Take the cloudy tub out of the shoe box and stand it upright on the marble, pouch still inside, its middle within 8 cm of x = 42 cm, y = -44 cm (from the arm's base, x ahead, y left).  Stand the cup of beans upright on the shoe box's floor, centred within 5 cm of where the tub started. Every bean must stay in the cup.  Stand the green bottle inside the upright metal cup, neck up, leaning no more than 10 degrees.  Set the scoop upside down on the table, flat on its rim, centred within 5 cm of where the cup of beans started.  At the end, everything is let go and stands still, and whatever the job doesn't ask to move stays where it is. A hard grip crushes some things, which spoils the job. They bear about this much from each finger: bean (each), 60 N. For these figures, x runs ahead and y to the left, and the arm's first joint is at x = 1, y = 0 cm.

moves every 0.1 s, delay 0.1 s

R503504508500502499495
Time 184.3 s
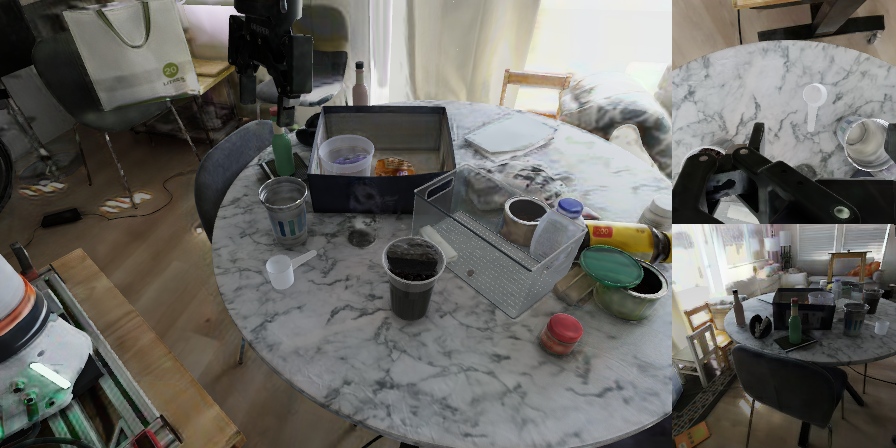C542 R470559368481597483437501578088e374474330

R505508516500504498495
R511516533500509497484
R515522548500512496488
R520528562500516495477
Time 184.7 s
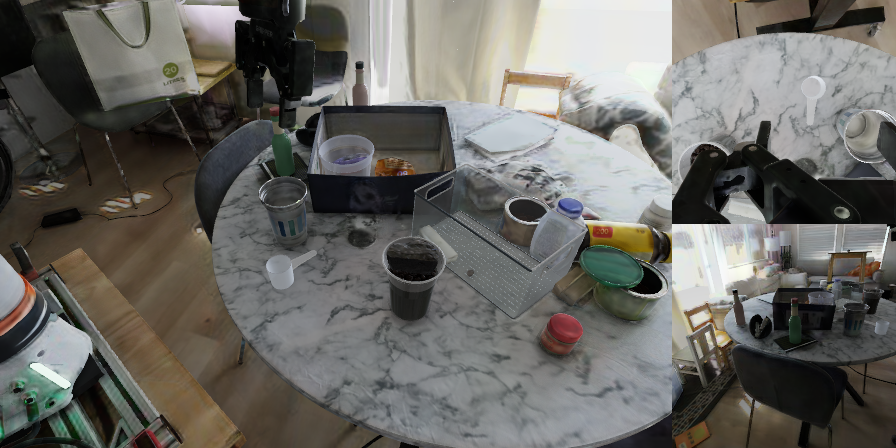C542 R471561372483597484441502580076e376475331

R524531570499518494486
R527532574499520493473
R529533575499520493484
R530533575499520494479
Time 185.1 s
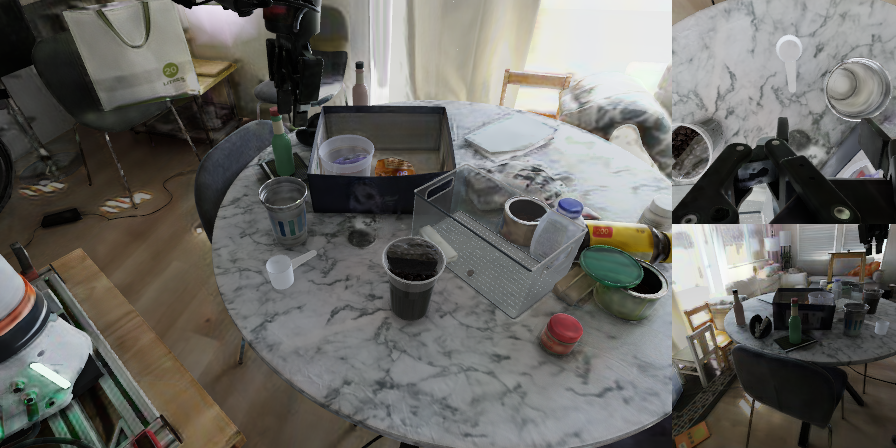C542 R476571391487598487455506589052e384476340

R530532574500521494489
R531532575500521494500
R531532575500521494500
R531533576500521494500
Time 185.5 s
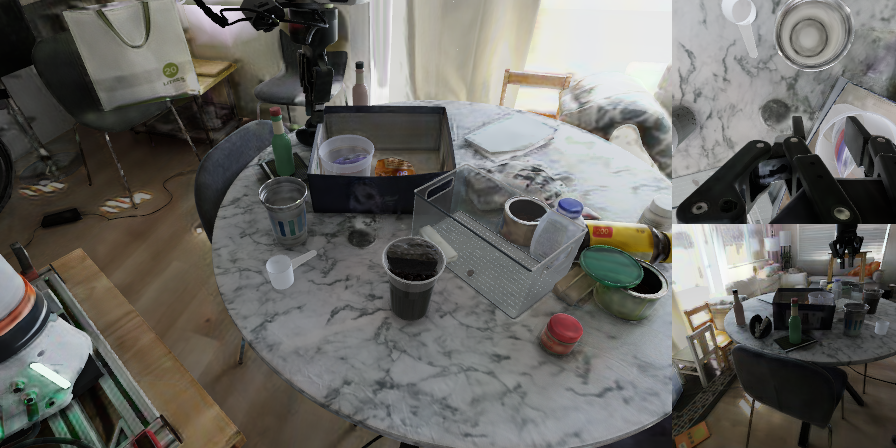C542 R483581412492599488474509596036e394481352

R531533577500521493500
R529532573500519494500
R527530568499518494500
R524523555499514496500
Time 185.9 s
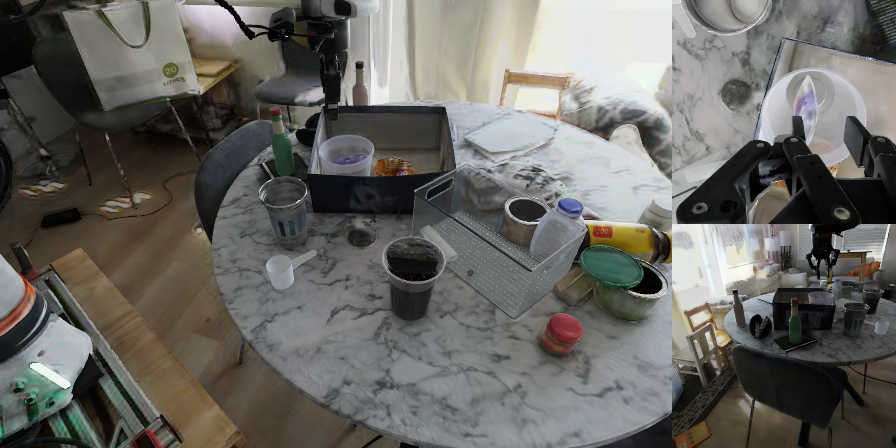C542 R489590433497599489493510599036e403489365

R521518543500512497500
R516510527500508498500
R511504515500505499500
R507499507500503500500
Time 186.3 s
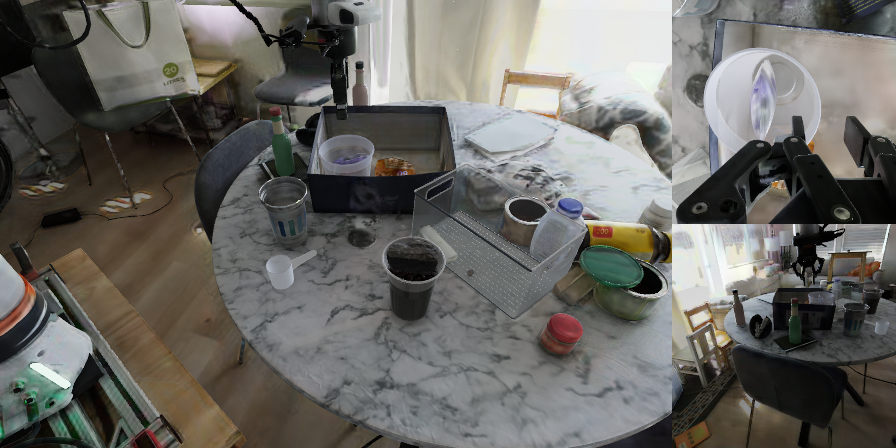C542 R494596445500599489503511599036e409497373

R504497504
R502498502
R501499501
hold
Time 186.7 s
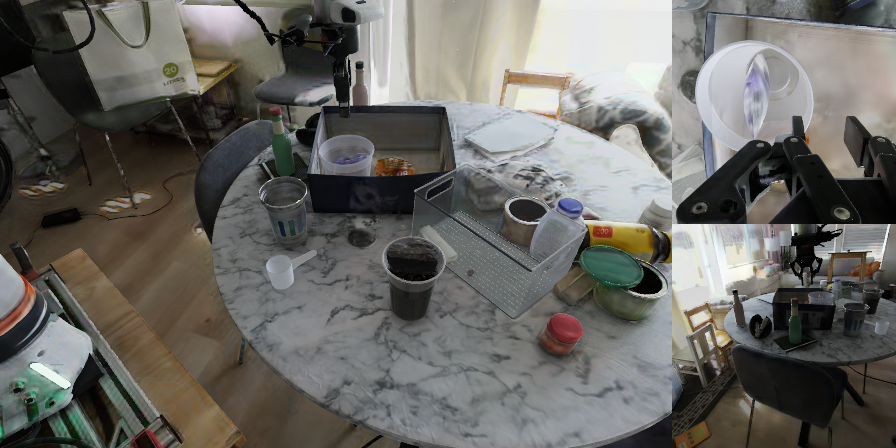C542 R495596446501600490504510599036e409498374

hold
hold
hold
hold
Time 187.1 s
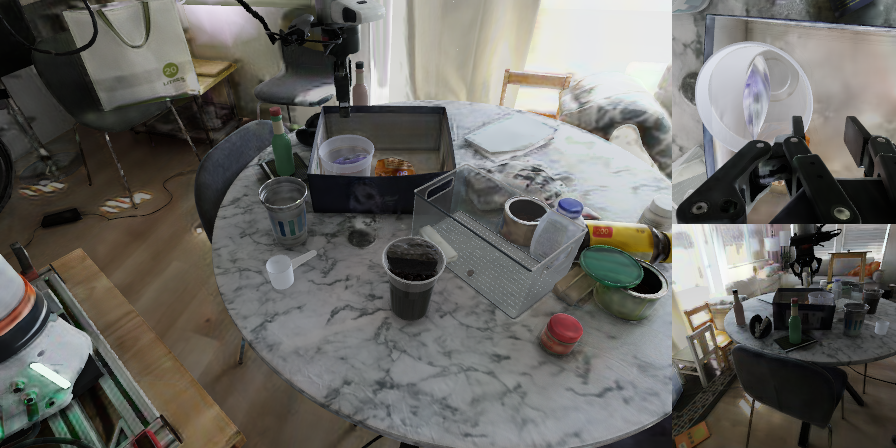C542 R495596446499599489505511599036e410498374

hold
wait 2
R500506498
R501513496
R501525495
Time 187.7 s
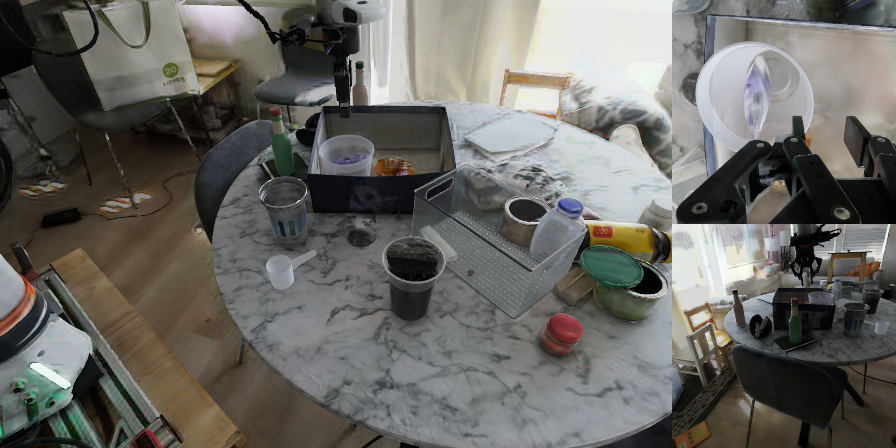C542 R496596446499599489505511599036e410499375

R501535494
R501541494
R501544495
R500537496
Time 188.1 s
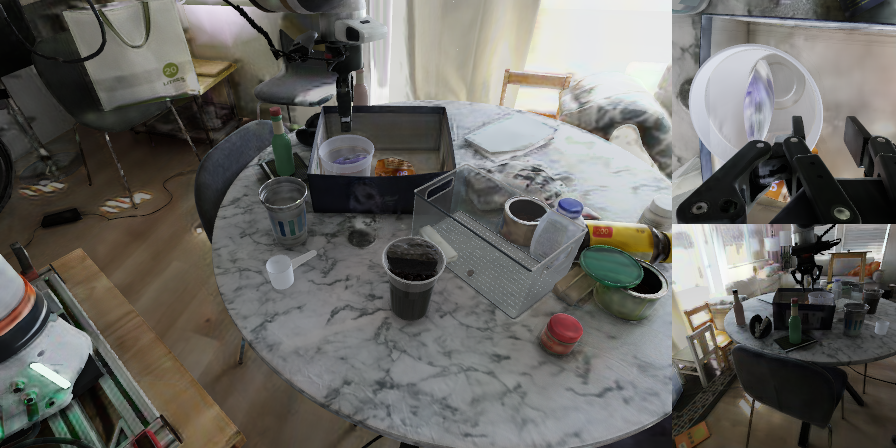C542 R496605444498599488506512599036e412501376

R500530497
R500518499
R500508499502499498500
R500503500502499498464
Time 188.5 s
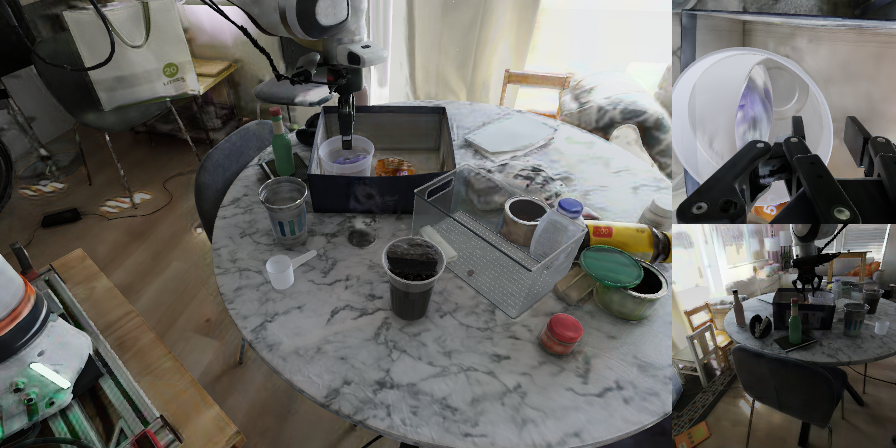C542 R496614443497599487506513599036e413504377

R500501500502499498464
R499501500502499498468
R499501500502499498479
R498500499502499498489
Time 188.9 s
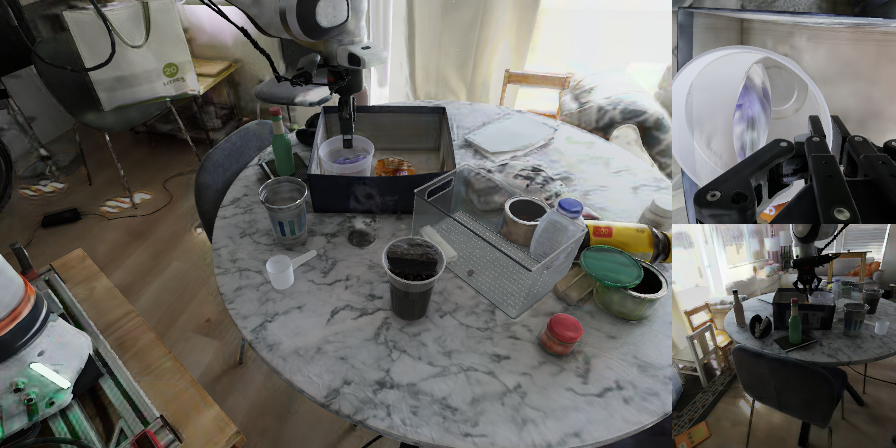C542 R496614444498599488506512599008e414504377

R497499498
R497500498
R497500498
R498500499
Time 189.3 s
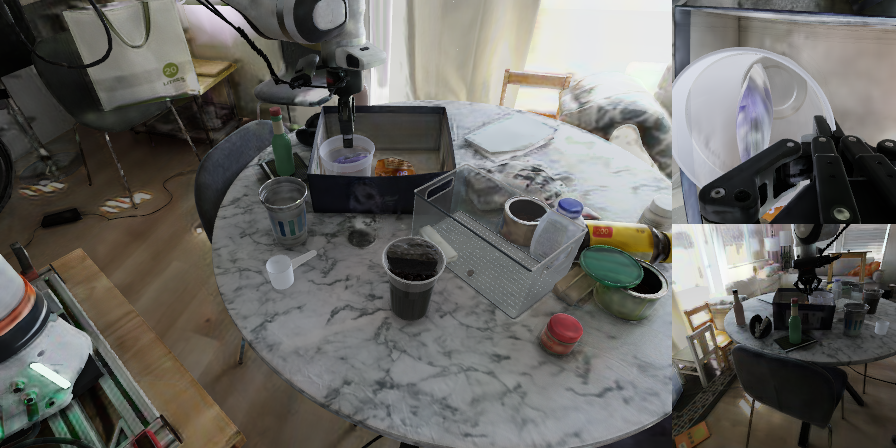C542 R496614444500599490506510599004e413503377

R498500499
hold
hold
R500495502
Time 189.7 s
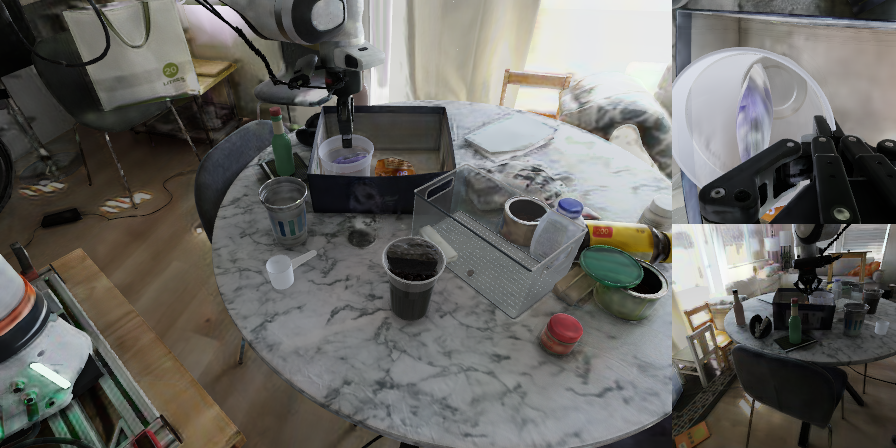C542 R496614444500599490506510599004e412502377

R500489504
R501479508
R502470512
R503467512
R503468511
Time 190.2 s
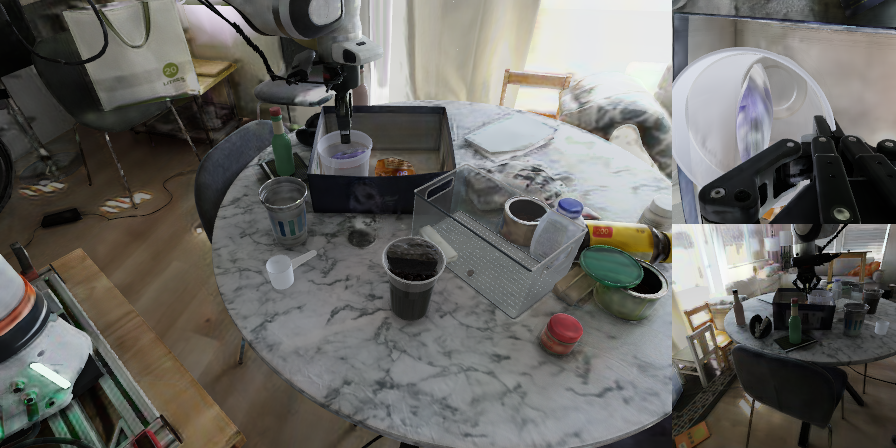C542 R495611446500600491505509599004e412501377

R504476507
R504485504
R504490502
R503492501
